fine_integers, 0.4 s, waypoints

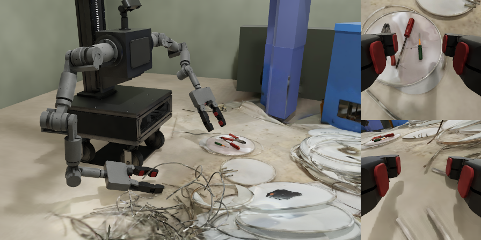R 298 -266 39, 72 61 -32, 58 -79 -20, 106. L 467 360 146, 55 -28 -79, -49 -87 -3, 106. Camera 941 -1677 952, -32 88 -34, 94 34 0
29801,-26573,3904,-21404,-5350,-14155,10600,46729,35963,14632,27474,-7368,9550,10600

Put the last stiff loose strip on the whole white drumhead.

28355,-25354,3711,-21329,-5439,-13869,10596,46683,35364,14819,27438,-7391,9699,10598
